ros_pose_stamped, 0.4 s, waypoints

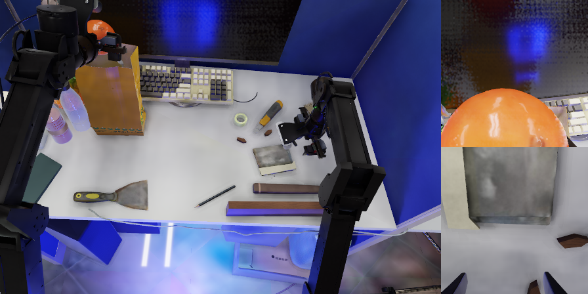R 460 -374 75, 0 0 -100, 99 11 0, 56. L 599 189 333, 88 -15 -45, -17 -99 0, 71. Camera 0 -5 846, 50 -12 -86, -7 -99 10
right_pose: {position: {x: 0.4602, y: -0.3737, z: 0.0752}, orientation: {x: 0.665, y: 0.747, z: 0.001, w: 0.000}}
right_gripper: {position: 0.0558}
left_pose: {position: {x: 0.5992, y: 0.1892, z: 0.3326}, orientation: {x: 0.849, y: -0.072, z: 0.521, w: 0.045}}
left_gripper: {position: 0.0705}

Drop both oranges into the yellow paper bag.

right_pose: {position: {x: 0.4603, y: -0.3736, z: 0.0753}, orientation: {x: 0.665, y: 0.746, z: 0.002, w: 0.001}}
right_gripper: {position: 0.0546}
left_pose: {position: {x: 0.6045, y: 0.1876, z: 0.3423}, orientation: {x: 0.836, y: -0.077, z: 0.540, w: 0.054}}
left_gripper: {position: 0.0878}
